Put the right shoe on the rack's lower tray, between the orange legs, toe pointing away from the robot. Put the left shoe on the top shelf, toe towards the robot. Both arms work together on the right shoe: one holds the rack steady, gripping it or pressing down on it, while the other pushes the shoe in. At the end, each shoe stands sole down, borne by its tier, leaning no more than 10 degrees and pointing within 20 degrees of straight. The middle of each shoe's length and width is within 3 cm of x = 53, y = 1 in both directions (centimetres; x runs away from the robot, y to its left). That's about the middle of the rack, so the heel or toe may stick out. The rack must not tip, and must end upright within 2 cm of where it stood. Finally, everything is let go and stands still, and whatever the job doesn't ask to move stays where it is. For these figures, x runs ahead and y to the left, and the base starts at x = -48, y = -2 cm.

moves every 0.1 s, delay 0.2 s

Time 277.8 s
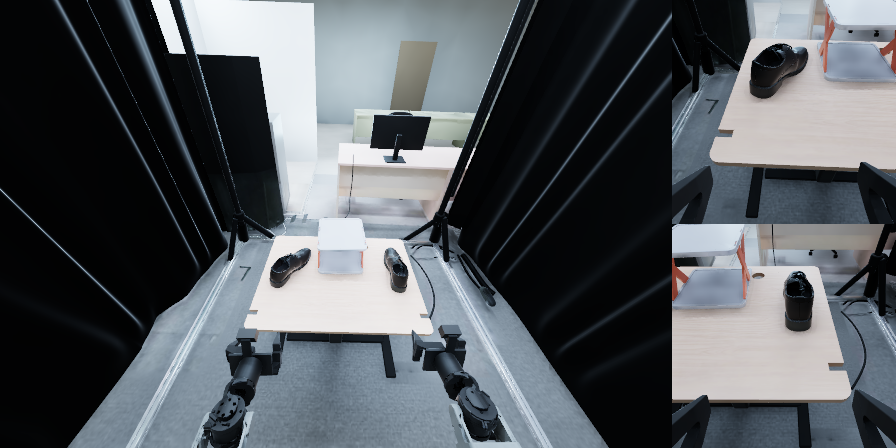C538 R575660324499537593600500502089e572648165 L454661321498537593600499503088e461647162 E500536

R500478500e500477500 L500478500e500477500
R500478500e500477500 L500477500e500477500
R500479499e499477499 L500477500e500478500
R500479499e499477499 L499478500e500478500
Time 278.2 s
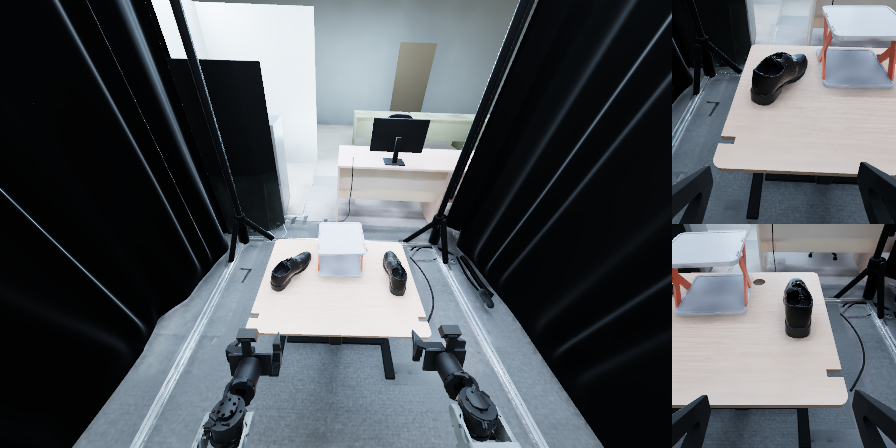C537 R571657329499537593600500501089e568645170 L450658326498537593600499502088e457645167 E500536

R500479499e499478499 L500478500e500478500
R500478500e500478500 L500478500e500477500
R500478500e500478500 L500478500e500477500
R500478500e500477500 L500477500e500477500
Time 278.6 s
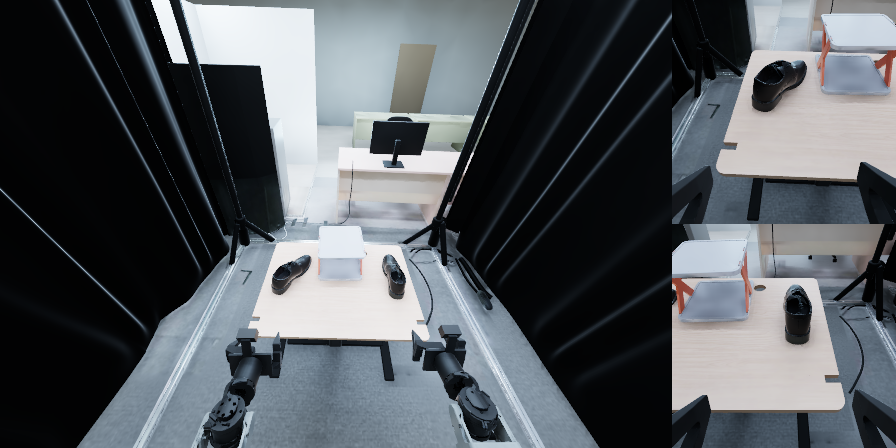C537 R575657329498537593600500502089e573645170 L453658325497537593600499503088e462645166 E500536

R500478500e500477500 L500477500e500477500
R500478500e500478500 L500478500e500478500
R500478499e500478499 L500478500e500478500
R500478499e500478499 L500478500e500478500
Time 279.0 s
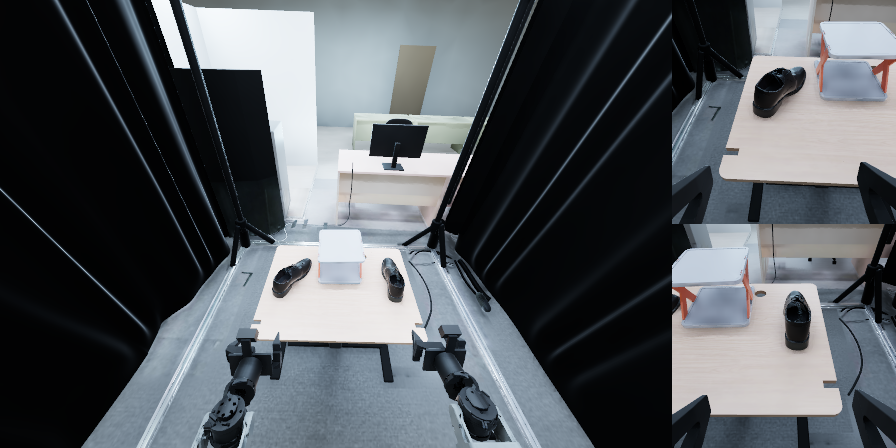C537 R573658330500537593600500500089e568646171 L452658328499537593600499501088e457645169 E500536

R500478500e500477500 L500478500e500477500
R500481500e500481500 L500481500e500481500
R500489500e500488500 L500488500e500488500
R500495500e500493500 L500495500e500493500
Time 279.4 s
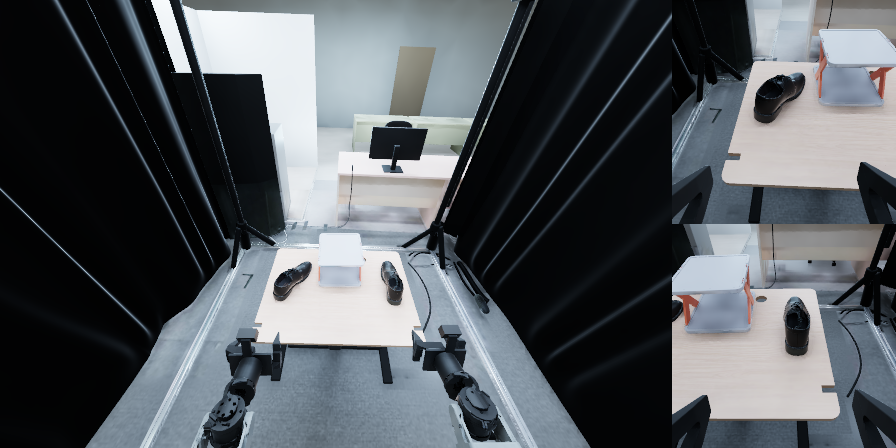C537 R575656327498537593600500502089e574646169 L454657323497537593600499503088e463645164 E500536

Re500495499 Le500495500
Re500495499 Le500495499
Re500495499 Le500495500
hold
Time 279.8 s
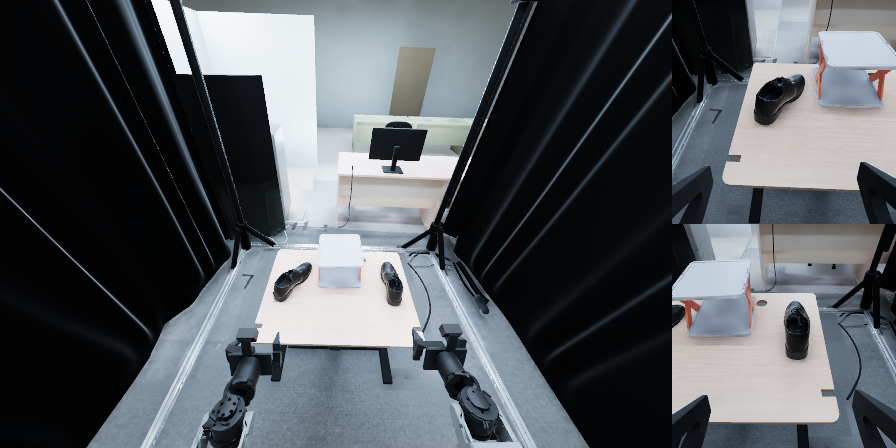C538 R574659325500536593600500500089e569649167 L452661323499537593600499501088e458648164 E500540

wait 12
E501586
E501586
E501541
hold
hold
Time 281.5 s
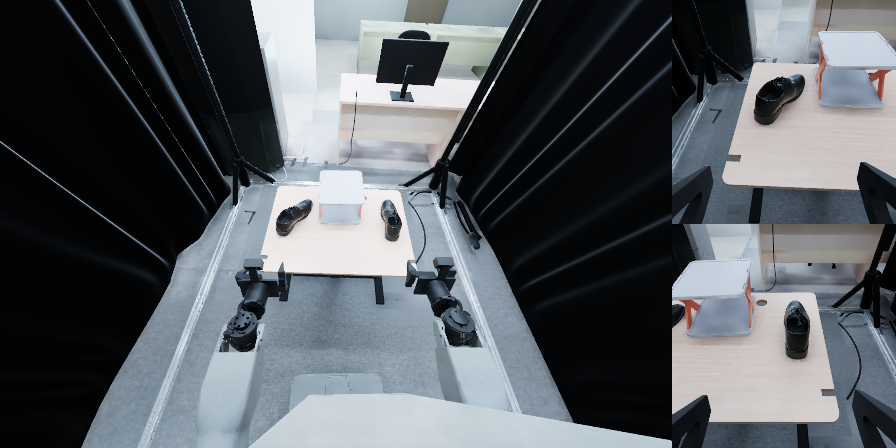C554 R574654327499536593600500501089e571644169 L453656324498537593600499503088e460643165 E500552

hold
B505501500
B510502500
B515502500
B518503500
B519504499
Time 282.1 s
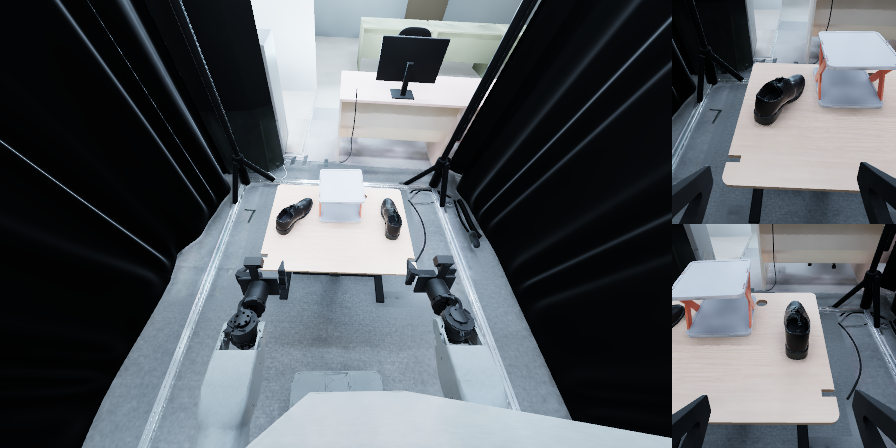C554 R575653328499536593600500501089e571643169 L453655325499537593600499502088e460642166 E500552

B519504499
B519504500
B519504500
B519504500
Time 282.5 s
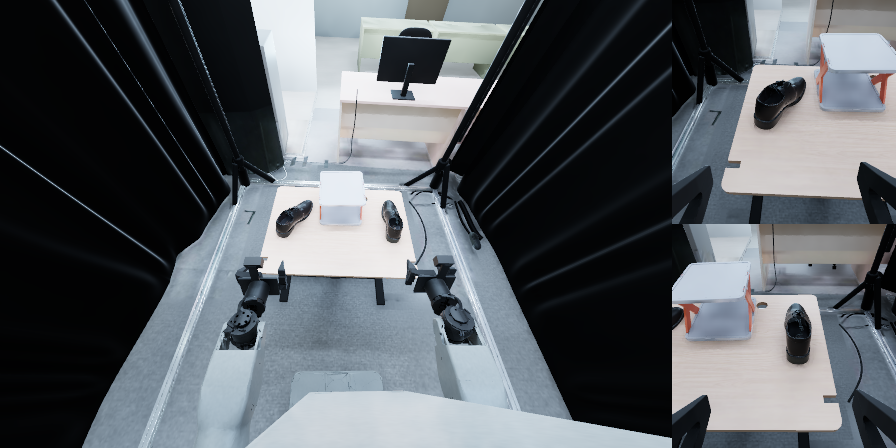C554 R571654327500536593600500500089e566644168 L450656325499537593600499502088e456643166 E500552

B519505499
B519505499
B519505500
B519505500
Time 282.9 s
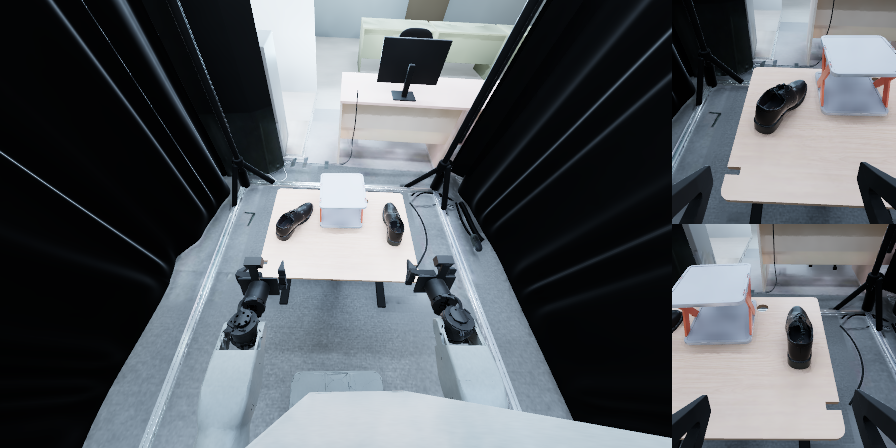C554 R573655327500536593600500500089e567644168 L451656325500537593600499501088e456644166 E500552

B519504500
B519504499
B519504499
B519504500
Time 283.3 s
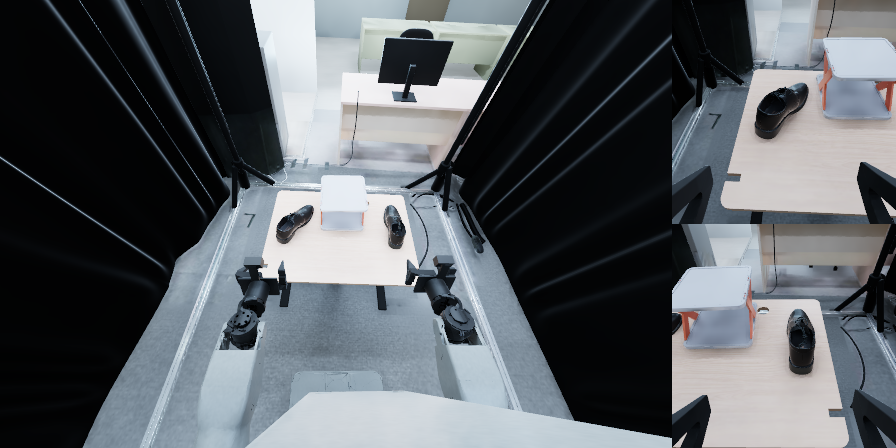C554 R577654327500536593600500500089e572643169 L455655325499537593600499501088e461643166 E500552

B519505500
B519505499
B519505499
B519504499
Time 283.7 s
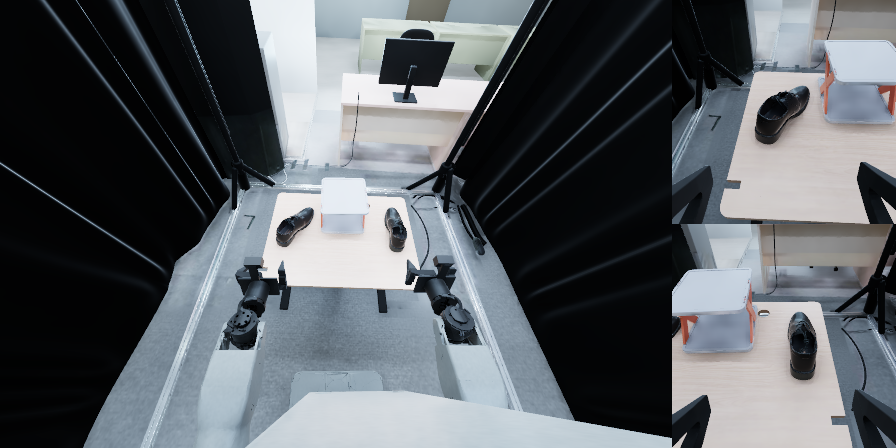C554 R573652324499536593600500501089e570642166 L452654321498537593600499502088e459641162 E500552

B519504499
B519504499
B519504499
B519504500
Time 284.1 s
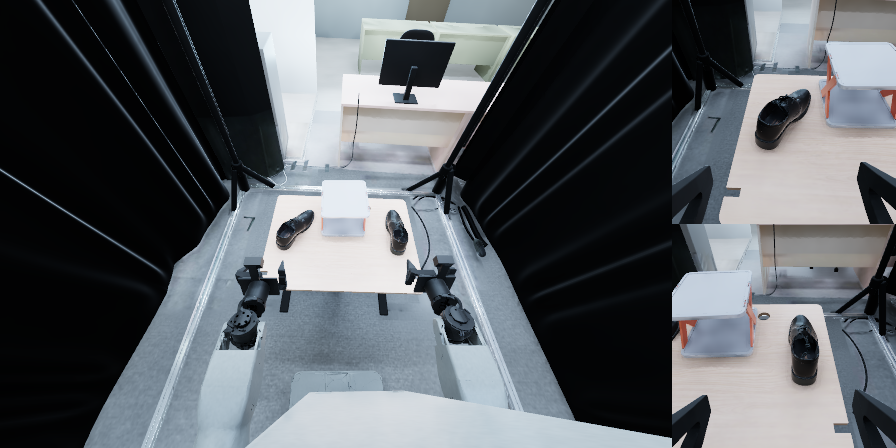C554 R577649326500536593600500500089e571639168 L455651325499537593600499501088e460638166 E500552

B519505500
B519505499
B519505499
B519504499
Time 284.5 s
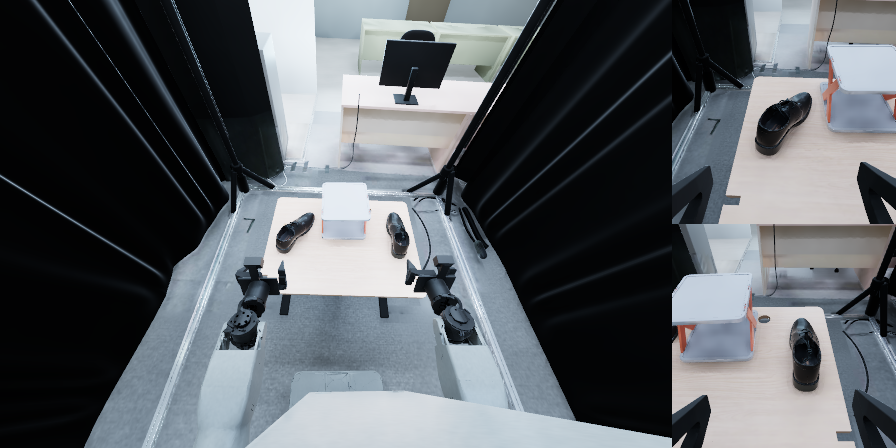C554 R570656329500536593600500500089e565645170 L449657327499537593600499501088e454645168 E500552

B519504499
B519504499
B519504500
B519505500
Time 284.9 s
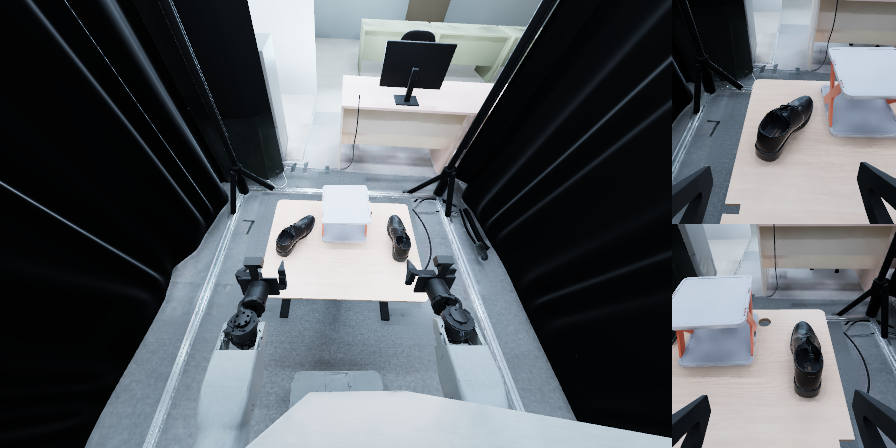C554 R575654328499536593600500501089e571644169 L453656325498537593600499502088e460643166 E500552

B519505499
B519505499
B519504499
B520504499
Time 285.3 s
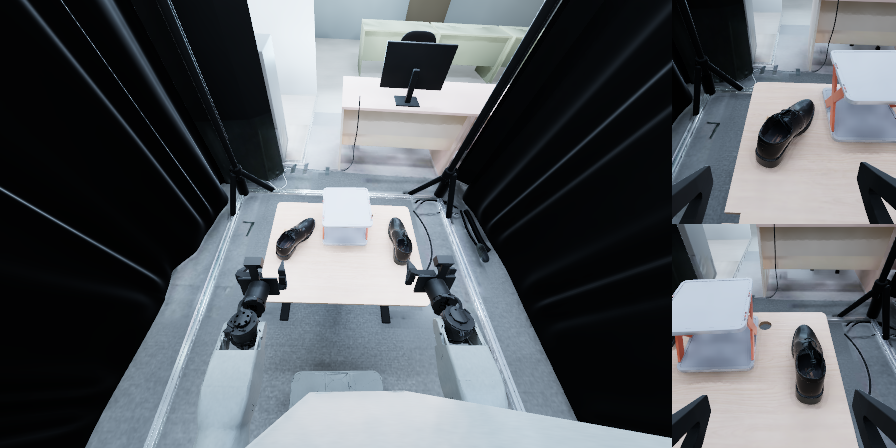C554 R574654327499536593600500501089e570644169 L452656324498537593600499502088e459643165 E500552

B520504499
B519504499
B519505500
B519505500
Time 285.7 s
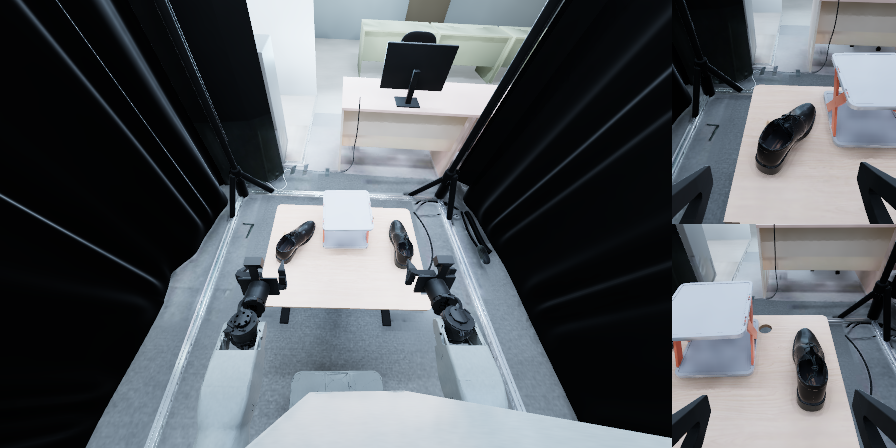C554 R574653325500536593600500501089e570642166 L453654323499537593600499502088e459642164 E500552

B519505499
B519504499
B519504499
B519504499
